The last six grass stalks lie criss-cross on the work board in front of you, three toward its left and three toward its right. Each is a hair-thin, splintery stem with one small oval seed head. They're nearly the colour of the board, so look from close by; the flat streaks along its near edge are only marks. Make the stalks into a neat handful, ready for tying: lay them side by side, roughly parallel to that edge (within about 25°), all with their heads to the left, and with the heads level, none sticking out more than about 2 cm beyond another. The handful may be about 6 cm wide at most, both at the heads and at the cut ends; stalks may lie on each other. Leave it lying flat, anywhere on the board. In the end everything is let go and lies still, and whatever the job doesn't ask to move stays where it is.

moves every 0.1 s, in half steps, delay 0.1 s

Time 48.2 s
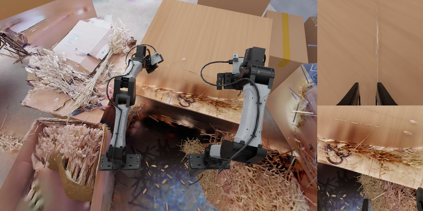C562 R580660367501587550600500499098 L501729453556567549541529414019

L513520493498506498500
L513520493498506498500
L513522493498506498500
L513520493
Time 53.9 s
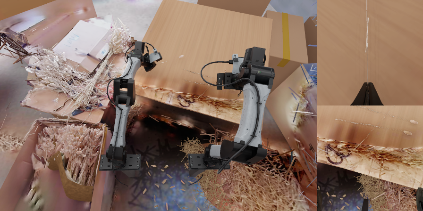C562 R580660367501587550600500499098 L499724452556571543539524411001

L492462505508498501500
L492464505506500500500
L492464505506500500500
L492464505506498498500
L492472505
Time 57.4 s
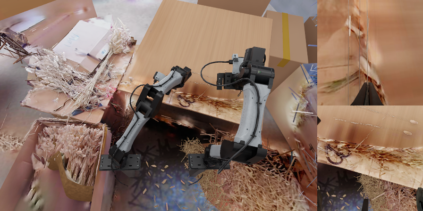C562 R580660367501587550600500499098 L502728407443574535540488591001

L481534483497498518500
L487524487497500514500
L487526487495500516500
L487526485495502516500
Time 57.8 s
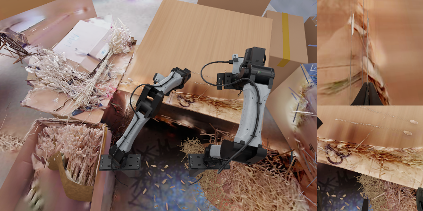C562 R580660367501587550600500499098 L501729407442574535540487591001

L487524485495502516500
L487522485493502514500
L487522485493500514500
L487522485493500514500
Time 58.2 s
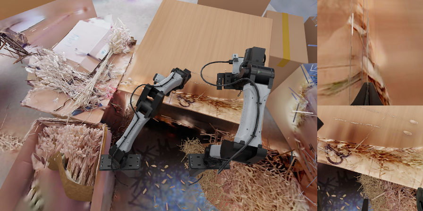C562 R580660367501587550600500499098 L501730407442573536540487591001

L487522485493500514500
L487520485493502514500
L487520485493502514500
L487518485493502512500
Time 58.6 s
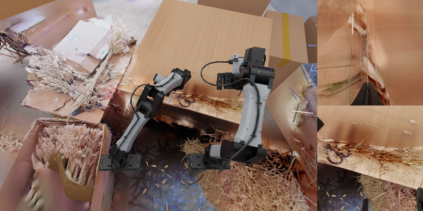C562 R580660367501587550600500499098 L501730407441572536540487591001

L487516485493500512500
L487516485493500512500
L489514487493500510500
L489514485493502510500
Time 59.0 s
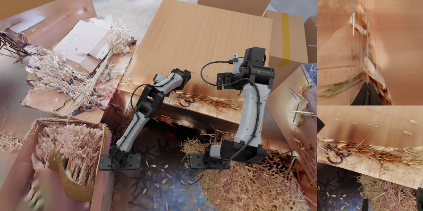C562 R580660367501587550600500499098 L501731407441572536540488591001

L489514485493502510500
L489514485493502510500
L491510487493500510500
L493510489495500510500
L493508489495502508500
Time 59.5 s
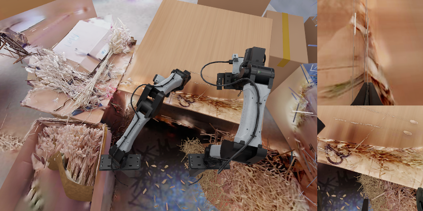C562 R580660367501587550600500499098 L500732406440572535540489591001

L493504491495502508500
L495502492498502506500
L494502494498500506500
L494502494498500506500
L494500494498502506500
L494500494498502506500
L494500494498502506500
R503512510 L494500494498500506508
R507524521500502500500 L494500494498500506508
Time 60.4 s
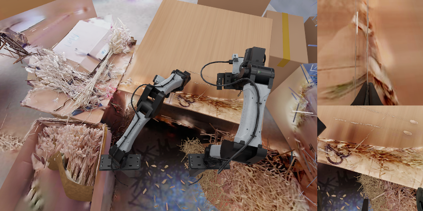C562 R580660367501587550600500499098 L500732406439572534540490591002

R511548543498504500500 L494486494498502506507
R518566561498508500500 L496474496500502504500
R524584584500510500500 L496444496502502504500
R527596598502512498500 L496416498504504502500
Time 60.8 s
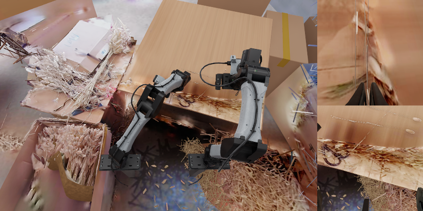C562 R581670373500589546600501497098 L500732405439571534540491591008

R529596606504512498500 L478386492502510496500
R530594612506512496500 L459364485499518492500
R530592614508514497500 L428362471491530485500
R530594612508514495500 L410376468485536479500
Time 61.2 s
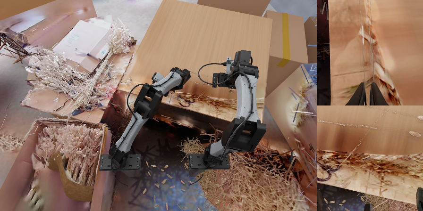C562 R585687387502590543600502491098 L496719401443573536547493588008

R530596610508514495500 L394400467482542477500
R530596610506514494500 L400418471482548475500
R529590602506514496500 L410426470482554475500
R528580592506512496500 L416426468484558475500
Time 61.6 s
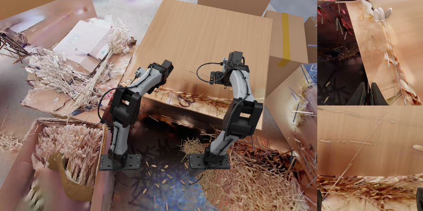C562 R590705401505591541599501485098 L476705393457583535560497580008

R522556582508510495500 L416424466486562475500
R521534576512508495500 L414424464488562475500
R516520563512508495500 L424432463492562477500
R512518551508506497500 L434438463493560479500
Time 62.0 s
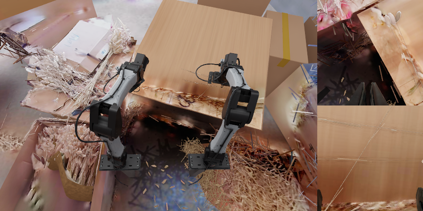C562 R592715410508591542598500482098 L459694388477590536576493565008

R509514539506506496500 L452452463493554483500
R506512530504504496500 L464460467495548486500
R502506522 L478464474499540488500
R501502518 L483462481503532490500
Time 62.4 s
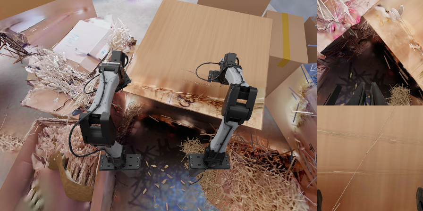C562 R594717413509590543598500480098 L450691383491594533586491550008

R501500516 L491460489507524492500
R501500514 L494458496511518493500
R501502514 L498460500512512495500
R501502512 L500462502512508495500
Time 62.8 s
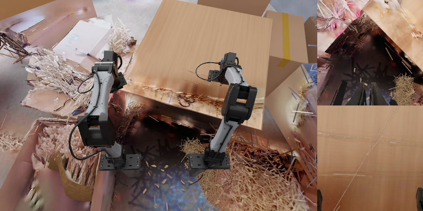C562 R594717415509590543598499480098 L449690381497595532590489542008

R500502506 L502462504512506497500
R500500504 L500464506514504497500
L498466506514502497500
L498466506514502499500
